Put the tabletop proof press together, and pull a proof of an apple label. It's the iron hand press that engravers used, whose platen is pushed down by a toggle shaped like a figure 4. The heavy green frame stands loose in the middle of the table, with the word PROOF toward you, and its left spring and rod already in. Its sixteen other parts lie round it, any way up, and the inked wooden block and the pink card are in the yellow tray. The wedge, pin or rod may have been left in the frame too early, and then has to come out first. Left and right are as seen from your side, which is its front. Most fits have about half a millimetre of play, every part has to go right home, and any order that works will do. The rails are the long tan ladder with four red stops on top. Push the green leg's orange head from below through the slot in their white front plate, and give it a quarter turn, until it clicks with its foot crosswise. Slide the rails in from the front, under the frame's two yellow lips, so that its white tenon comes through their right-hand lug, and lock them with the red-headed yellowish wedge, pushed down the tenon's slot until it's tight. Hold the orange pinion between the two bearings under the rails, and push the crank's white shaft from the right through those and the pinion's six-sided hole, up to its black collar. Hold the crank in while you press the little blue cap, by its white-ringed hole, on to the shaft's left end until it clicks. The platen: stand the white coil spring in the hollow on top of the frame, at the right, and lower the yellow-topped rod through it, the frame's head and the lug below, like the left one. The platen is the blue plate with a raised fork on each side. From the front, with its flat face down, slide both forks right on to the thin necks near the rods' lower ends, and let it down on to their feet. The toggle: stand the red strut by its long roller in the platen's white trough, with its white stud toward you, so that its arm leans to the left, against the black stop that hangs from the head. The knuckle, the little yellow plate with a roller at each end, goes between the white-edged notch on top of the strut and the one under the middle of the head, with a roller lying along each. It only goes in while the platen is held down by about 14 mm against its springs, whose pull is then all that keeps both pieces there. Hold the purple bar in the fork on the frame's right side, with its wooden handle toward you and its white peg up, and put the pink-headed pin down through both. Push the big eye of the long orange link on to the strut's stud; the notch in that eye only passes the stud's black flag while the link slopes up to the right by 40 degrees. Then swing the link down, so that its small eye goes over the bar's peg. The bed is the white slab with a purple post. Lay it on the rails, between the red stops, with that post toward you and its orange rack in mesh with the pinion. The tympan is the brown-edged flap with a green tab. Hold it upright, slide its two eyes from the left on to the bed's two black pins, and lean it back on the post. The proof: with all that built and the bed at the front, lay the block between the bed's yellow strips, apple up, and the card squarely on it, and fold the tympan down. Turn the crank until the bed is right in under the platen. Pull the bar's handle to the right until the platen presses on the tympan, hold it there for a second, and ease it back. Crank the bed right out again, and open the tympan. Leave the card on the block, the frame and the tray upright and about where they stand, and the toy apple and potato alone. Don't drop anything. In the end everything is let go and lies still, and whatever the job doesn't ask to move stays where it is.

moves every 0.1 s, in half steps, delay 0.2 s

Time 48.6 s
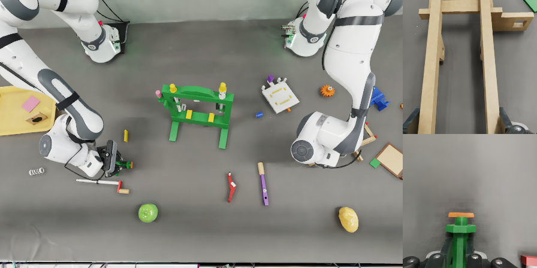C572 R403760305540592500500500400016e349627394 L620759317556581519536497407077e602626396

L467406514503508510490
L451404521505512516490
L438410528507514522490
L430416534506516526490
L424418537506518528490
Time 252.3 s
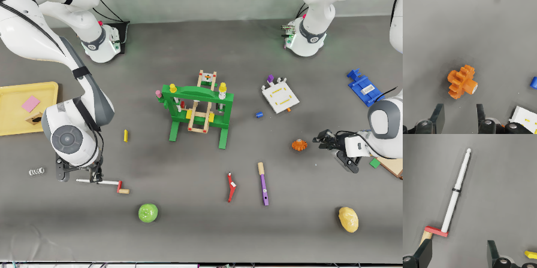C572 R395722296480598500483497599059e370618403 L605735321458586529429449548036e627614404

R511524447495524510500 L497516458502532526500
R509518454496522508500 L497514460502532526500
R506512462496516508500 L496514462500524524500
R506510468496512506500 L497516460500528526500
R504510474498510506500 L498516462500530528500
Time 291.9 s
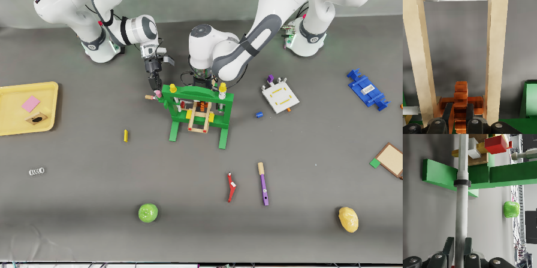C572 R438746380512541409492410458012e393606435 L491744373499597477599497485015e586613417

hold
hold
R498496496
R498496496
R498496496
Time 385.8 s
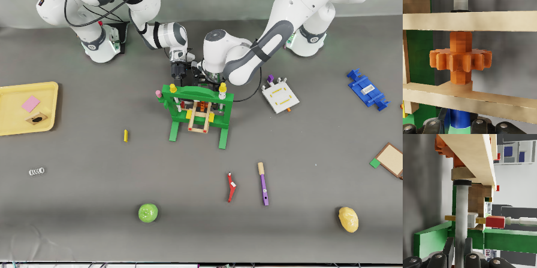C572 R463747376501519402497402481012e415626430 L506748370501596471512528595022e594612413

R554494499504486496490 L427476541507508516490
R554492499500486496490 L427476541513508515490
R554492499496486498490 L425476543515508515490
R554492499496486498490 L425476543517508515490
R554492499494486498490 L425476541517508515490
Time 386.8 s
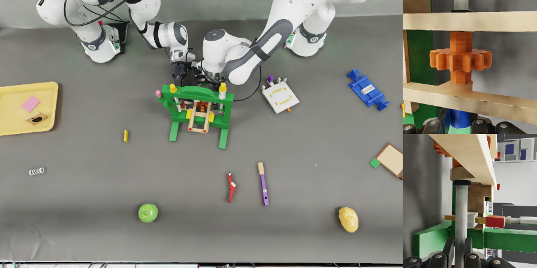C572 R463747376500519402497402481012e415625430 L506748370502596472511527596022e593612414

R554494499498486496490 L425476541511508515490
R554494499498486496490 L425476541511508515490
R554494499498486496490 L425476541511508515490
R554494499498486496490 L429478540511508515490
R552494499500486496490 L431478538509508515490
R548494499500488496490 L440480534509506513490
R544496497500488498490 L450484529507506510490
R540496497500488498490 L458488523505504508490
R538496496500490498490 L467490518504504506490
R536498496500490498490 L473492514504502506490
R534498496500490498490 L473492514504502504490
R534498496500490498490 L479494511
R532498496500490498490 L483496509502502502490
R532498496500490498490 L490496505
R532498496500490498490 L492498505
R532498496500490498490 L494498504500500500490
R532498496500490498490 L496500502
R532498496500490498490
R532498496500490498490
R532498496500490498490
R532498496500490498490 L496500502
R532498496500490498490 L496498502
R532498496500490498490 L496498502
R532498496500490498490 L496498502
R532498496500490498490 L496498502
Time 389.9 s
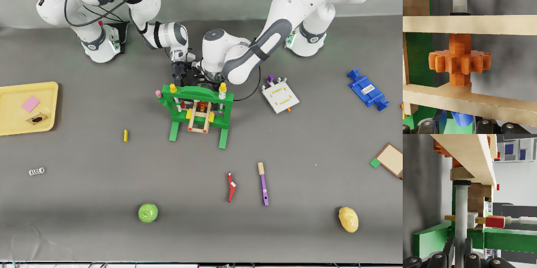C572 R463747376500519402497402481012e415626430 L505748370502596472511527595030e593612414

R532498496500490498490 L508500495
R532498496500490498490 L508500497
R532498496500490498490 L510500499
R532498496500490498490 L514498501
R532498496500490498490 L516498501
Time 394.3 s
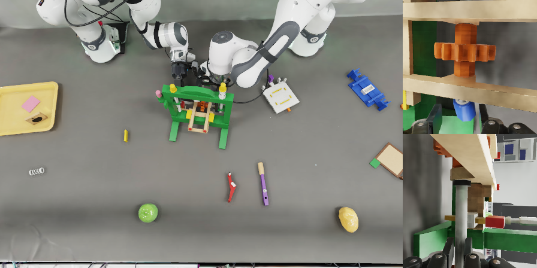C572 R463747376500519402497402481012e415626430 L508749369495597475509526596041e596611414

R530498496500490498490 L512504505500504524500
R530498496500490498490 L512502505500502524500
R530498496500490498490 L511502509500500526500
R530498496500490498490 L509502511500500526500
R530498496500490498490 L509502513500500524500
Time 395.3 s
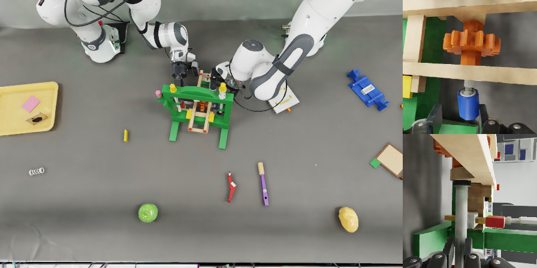C572 R463747376500519402497402481012e415626430 L509750367468592478506525597041e601611410

R530498496500490498490 L493502516505500516500
R530498496500490498490 L489500513505500512500
R530498496500490498490 L491500513505502508500
R530498496500490498490 L495502514506502506500
R530498496500490498490 L499502516504502504500
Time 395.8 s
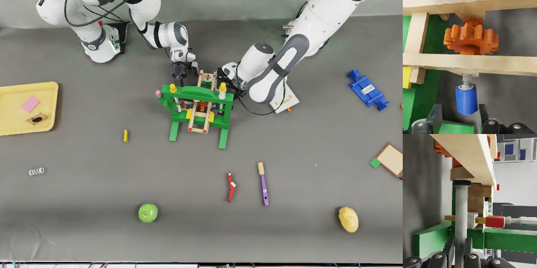C572 R463747376500519402497402481012e415626430 L510751368459589478503525597041e600613409

R530498496500490498490 L501502516
R530498496500490498490 L503500514
R530498496500490498490 L501498508
R530498496500490498490 L502498504
R530498496500490498490
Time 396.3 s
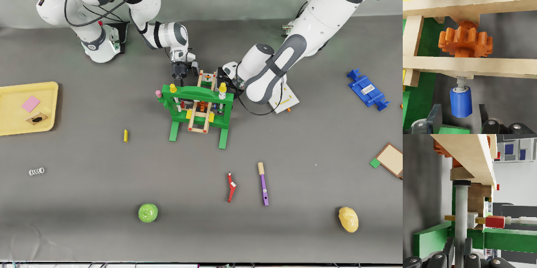C572 R463747376500519402497402481012e415626430 L509752369457588480504524597041e600614408

R530498496500490498490
R530498496500490498490
R530498496500490498490
R530498496500490498490
R530498496500490498490 L498500500
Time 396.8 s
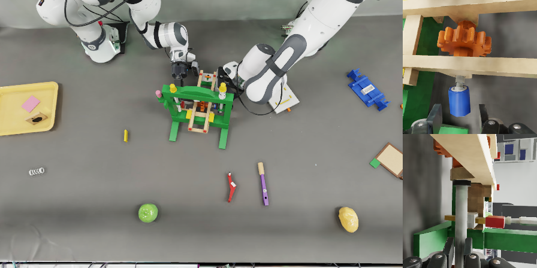C572 R463747376500519402497402481012e415626430 L509752370457588480504523597041e600614408

R530498496500490498490 L498500500500498502500
R530498496500490498490 L496502498502498502492
R530498496500490498490 L492504497502498504492
R530498496500490498490 L490506499502498506493
R530498496500490498490 L488510499501498508500
R530498496500490498490 L488510497502496506500
R530498496500490498490 L490510493502496504500
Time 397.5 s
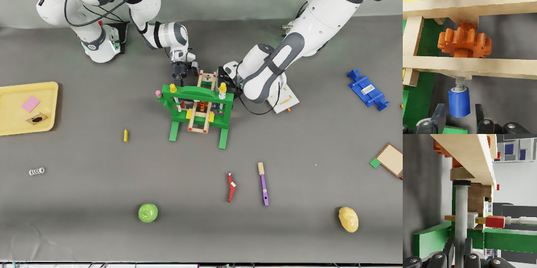C572 R463747376500519402497402481012e415626430 L509751370456587480503523597033e600614407

R530498496500490498490 L493510492
R530498496500490498490 L494508494
R530498496500490498490 L496504496
R530498496500490498490 L496504496
R530498496500490498490 L496502496
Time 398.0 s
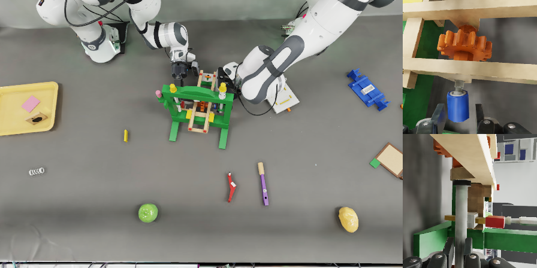C572 R463747376500519402497402481012e415626430 L508752370454587481501522598034e602616404

R530498496500490498490 L498504496
R530498496500490498490 L500504498
R530498496500490498490 L502504498
R530498496500490498490
R530498496500490498490
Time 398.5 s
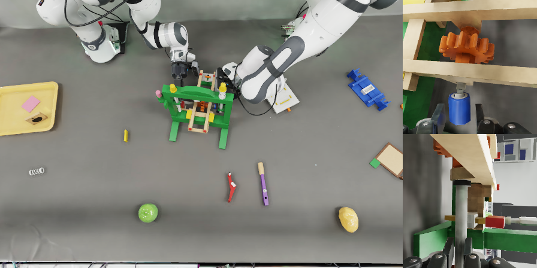C572 R463747376500519402497402481012e415626430 L507752369454586480500523597034e603617403

R530498496500490498490
R530498496500490498490
R530498496500490498490
R530498496500490498490
R530498496500490498490
R530498496500490498490
R530498496500490498490 L500500500500500500466
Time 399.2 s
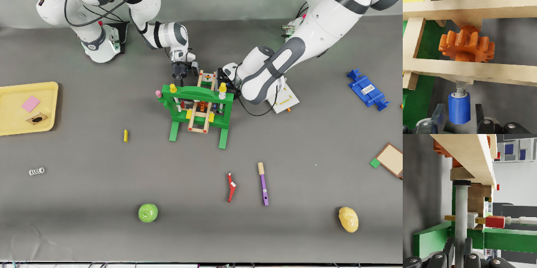C572 R463747376500519402497402481012e415626430 L507753369454586480500522597034e603617403

R530498496500490498490 L500500500500500500466
R530498496500490498490 L500500500500500500467
R530498496500490498490 L500500500500500500477
R530498496500490498490 L500500500500500500477
R530498496500490498490 L500500500500500500477
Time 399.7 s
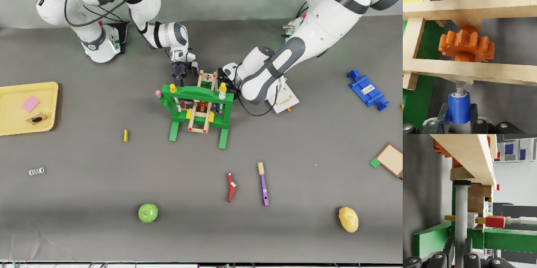C572 R463747376500519402497402481012e415626430 L507753369454586480501523597022e603617403

R530498496500490498490
R530498496500490498490
R530498496500490498490
R530498496500490498490
R530498496500490498490
R530498496500490498490
R530498496500490498490
R530498496500490498490
R530498496500490498490
R530498496500490498490
R530498496500490498490
R530498496500490498490
R530498496500490498490
R530498496500490498490 L500500500500500498490
R530498496500490498490 L502498500499500492490
R530498496500490498490 L502498500499500488490
R530498496500490496490 L500500500500500500490
R530498496500490496490 L500500500500500500490
R530498496500490496490
R530498496500490496490
R530498496500490496490 L500500502504496502490
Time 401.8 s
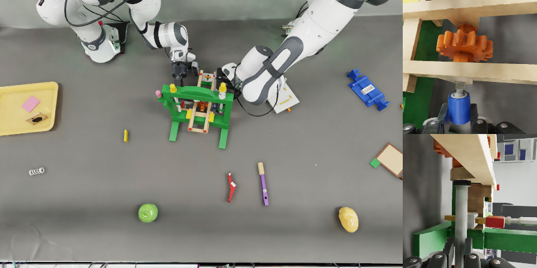C572 R463747376500519402497402481012e415626430 L507753369456588480504524597022e600616405

R530498496500490496490 L500500502504496502490e513504491
R530498496500490496490 Le513504491
R530498496500490496490
R530498496500490496490
R530498496500490496490
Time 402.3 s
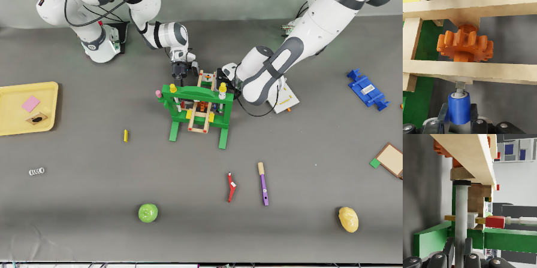C572 R463747376500519402497402481012e415626430 L507753369455587481503523597022e601616405

R530498496500490496490
R530498496500490496490
R530498496500490496490
R530498496500490496490
R530498496500490496490
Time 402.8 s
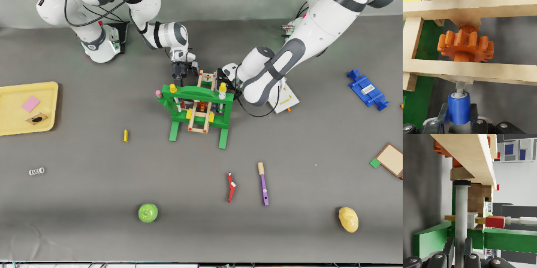C572 R463747376500519402497402481012e415626430 L507753369455587481502522598022e602617404

R530498496500490496490
R530498496500490496490 L502498500498500494490
R530498496500490496490 L502498500499500492490
R530498496500490496490 L502498500497500488490
R530498496500490496490 L502496500495500486490
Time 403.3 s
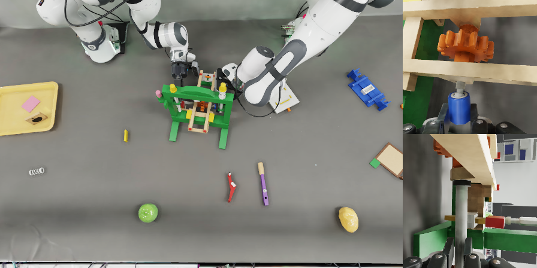C572 R463747376500519402497402481012e415626430 L507753369456588482502521598022e602616405

R530498496500490496490 L502496500495502484490
R530498496500490496490 L502496500493502484490
R530498496500490496490 L502494500493500484490
R530498496500490496490 L502494500495500484490
R530498496500490496490 L502494500495500482490
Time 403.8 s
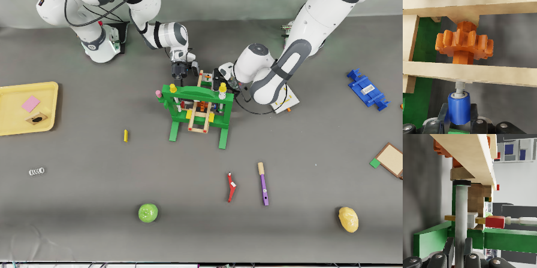C572 R463747376500519402497402481012e415626430 L508753369463591481504522597022e599613409

R530498496500490496490 L500492500495500482490
R530498496500490496490 L500492500495500480490
R530498496500490496490 L500492500495500480490
R530498496500490496490 L500492500495502480490
R530498496500490496490 L498492500495502480490
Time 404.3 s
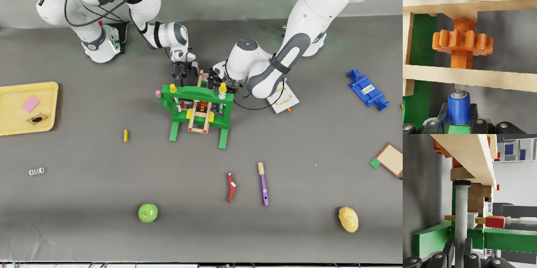C572 R463747376500519402497402481012e415626430 L509752369476594478507524597022e599611411

R530498496500490496490 L498492500495502482490
R530498496500490496490 L498490500495500482490
R530498496500490496490 L496490500495500480490
R530498496500490496490 L492490499495500480490
R530498496500490496490 L488490499495502482490
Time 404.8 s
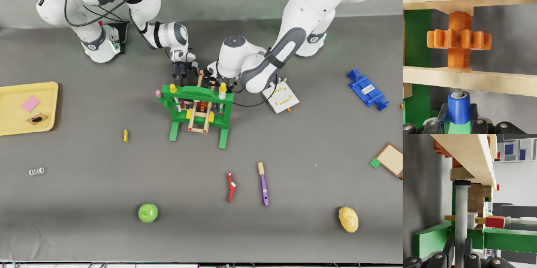C572 R463747376500519402497402481012e415626430 L510751369489597477510525596022e598611413

R530498496500490496490 L484488493493502486490
R530498496500490496490 L483488489495500490490
R530498496500490496490 L481490485494500494490
R530498496500490496490 L481492485
R530498496500490496490 L481494485
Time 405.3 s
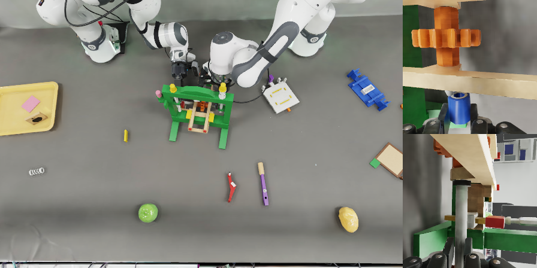C572 R463747376500519402497402481012e415626430 L511751371501597475514525596022e595610414

R530498496500490496490 L481494485
R530498496500490496490 L481494485
R530498496500490496490 L481496487
R530498496500490496490 L481496489
R530498496500490496490 L482498493
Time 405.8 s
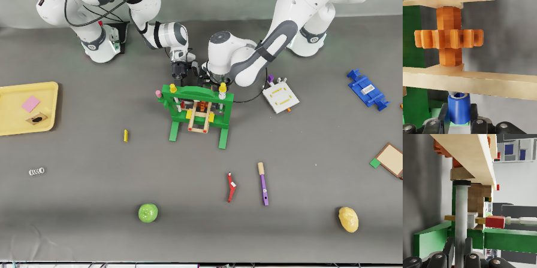C572 R463747376500519402497402481012e415626430 L511750370503597474514525596022e595611414

R530498496500490496490 L482496495
R530498496500490496490 L488498499
R530498496500490496490 L494498502
R530498496500490496490
R530498496500490496490
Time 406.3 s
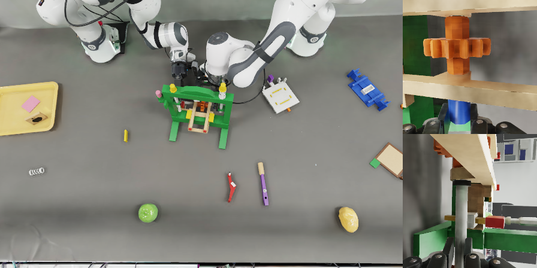C572 R463747376500519402497402481012e415626430 L509750369502596474514526596022e594611414

R530498496500490496490 L504498500
R530498496500490496490 L502498500
R532498496500490496490
R532498496500490496490 L500498500
R532498496500490496490 L498498502
R534498496500490496490 L494498502
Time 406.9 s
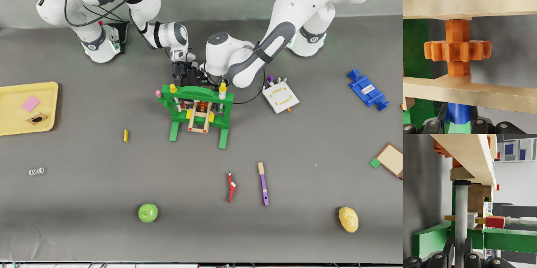C572 R463747376500519402497402481012e415626430 L508750369502597474514526596022e593612414

R534498496500490496490 L490496503
R536498496500490496490 L486496505
R536498494500490496490 L482496507
R538498494500490496490 L479494509
R538498494500490496490 L475494510
R540498495500490496490 L471494510
R540498495500490496490 L469492512
R540498495500490496490 L469492512
R540498495500490496490 L469492514
R540498495500490496490 L469492514
R540498495500490496490 L469492514
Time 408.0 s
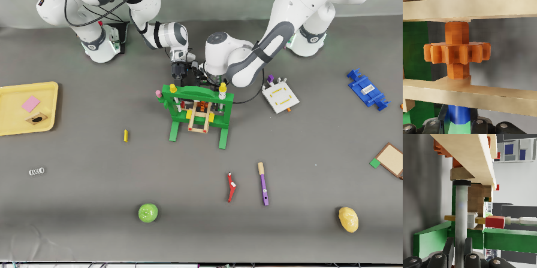C572 R463747376500519402497402481012e415626430 L508750369502596473515526595022e593612414

R540498495500490496490 L469492514
R540498495500490496490 L469492514
R540498495500490496490 L469492514
R540498495500490496490 L469492514
R540498495500490496490 L469494514
R540498495500490496490 L469494514
R540498495500490496490 L469494514
R542498495500490496490 L469494514
R542498495500490496490 L467494514
R544498495500490496490 L467496514
R544498495500490496490 L467498514
R546498495500490496490 L467498514
R548498495500490496490 L469500514
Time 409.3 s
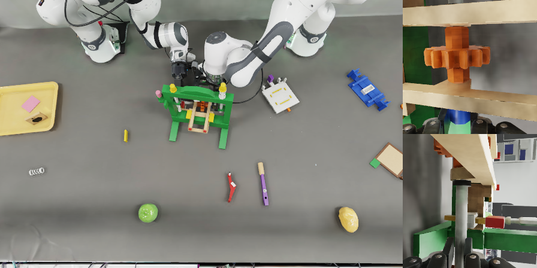C572 R463747376500519402497402481012e415626430 L507750369502596473515526595022e593612414

R548498495500490496490 L469502516
R550498495500490496490 L467504516
R552498495500490496490 L465504518
R552498495500490496490 L463506518
R554498495500490496490 L461506518
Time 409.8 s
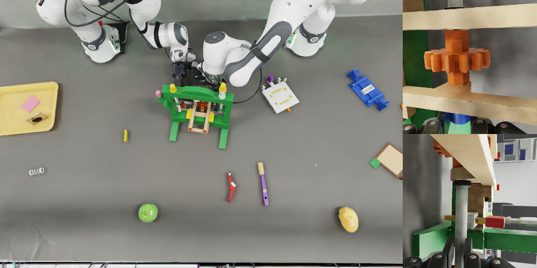C572 R463747376500519402497402481012e415626430 L506750369502596473515526595022e592612414

R554498495500490496490 L461508518
R554498495502490496490 L461508518
R554498495502490496490 L461508520
R554498495502490496490 L461508520
R554498495502490496490 L461508520
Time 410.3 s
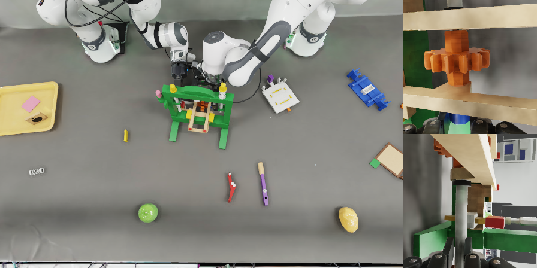C572 R463747376499519402497402481012e415626430 L506750369503596473516527595022e592612414

R554498495502490496490 L461508520
R554498495502490496490 L461508520
R554498495502490496490 L461508520
R554498495502490496490 L461508520
R554498495502490496490 L461508520
R552498495502490496490 L463508518
R550498495502492496490 L465506516
R546498495500492496490 L471506514
R542498497500494496490 L477504511
R542498497500494496490 L477504511
R538498496500494498490 L484504507
R534498496 L490502505502496504490
R532498496 L492502503
R530498498500496498490 L494502504502496504490
R528498498 L496502502502496504490
R528498498 L496502502502496504490
R528498498 L496502502502496504490
R528498498 L496502502
R528498498 L496502502
R528498498 L496502502
R528498498 L496500502
R528498498 L496500504
R528498498 L496500502
R528498498 L496500502500498500514
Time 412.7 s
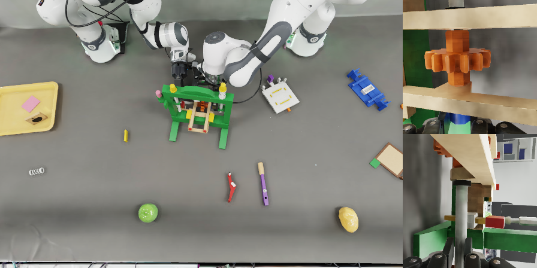C572 R463747376499519402497402482012e415626430 L506750369502596473514526595022e592612414

R528498498 L496500502500498500510
R528498498 L496500502500500500510
R528498498
R528498498 L508504499
R528498498 L510506497
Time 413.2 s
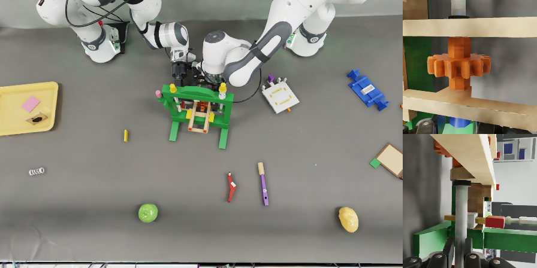C572 R463747376499518402497402482012e415626430 L505749370500596474513526596033e592612413

R528498498 L510506497
R528498498 L508506497
R528498498 L508504497
R528498498 L508502495
R528498498 L506500494
R528498498 L504498496
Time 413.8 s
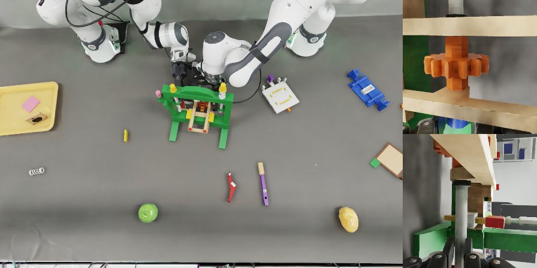C572 R463747376499518402497402482012e415626430 L505750370501597474513525596032e592613413

R528498498 L502498496
R528498498
R528498498
R528498498
R528498498
R528498498
R528498498
R528498498
R528498498502496498514
R528498498502496498514
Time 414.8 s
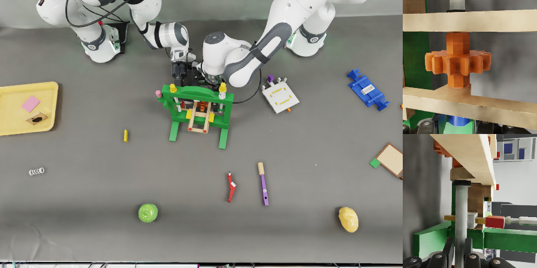C572 R463747376499518402497402482012e415626430 L506750370502596474513526596032e592613413

R528498498502496498514
R522502499502496498505
R508508501
R506508500
R506508500
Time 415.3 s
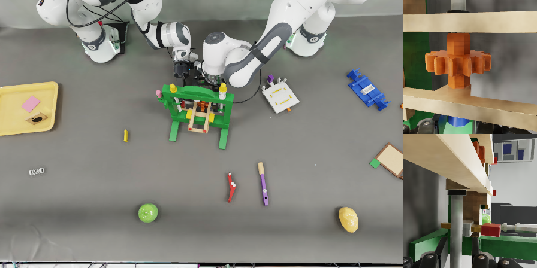C572 R466746375499518402496402482026e415626431 L506750369502596474513526596032e592613413

R506508500
R506508500
R506508500
R506508500
R506508500
R508508501
R508508501
R506508500
R506508500
R508508501
R506508500
R506508500
R506508500 L502494500
R506508500 L506490500500498502500
R506508500 L514474505502496502500
R506508500 L521460509502496502500
R506508500 L529444518504496502500
R506508500 L536432528504496502500
R506508500 L536436528
R506508500 L534448528
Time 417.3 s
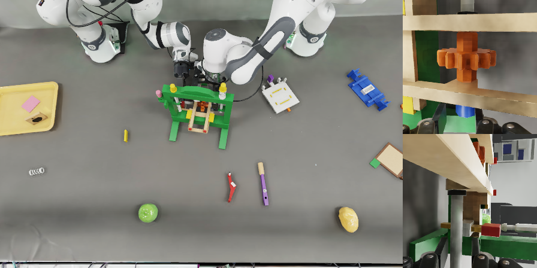C572 R466746375499518402496402482026e415626431 L506745369501596473512527596032e594610416

R506508500 L526464526504502498500
R506508500 L514478525504506498500
R506506504 L500476524504514494500
R503506508 L490468525503522490500
R501504520 L478452529501530486507
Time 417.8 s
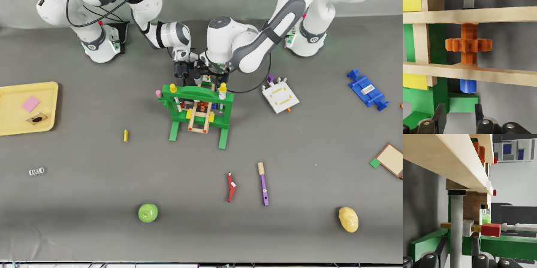C572 R466746375499518402496402482026e416626431 L509736371501596471515528595032e598604424

R496502532 L468436528499538484507
R489496549 L460424526497542484507
R478492567 L458420523497544484500
R457484573502502496500 L459420519497544482500
R435476574500506494500 L459420517497544482500
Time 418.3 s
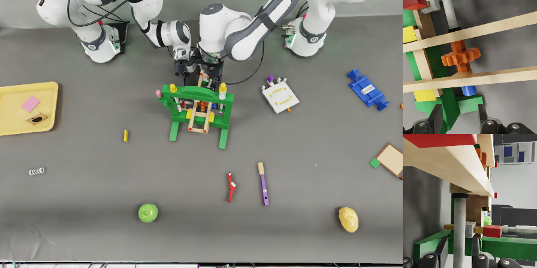C572 R467746378501519402497402481026e416626432 L503727375502595468539529587039e598602428

R410470554499514486500 L457422513499544482500
R396462533499522480500 L455424513499544482500
R379458506502530474500 L453426509499544482500
R372456490502536468500 L452426505501542482500
R395462487502528474500 L466448506503530486500
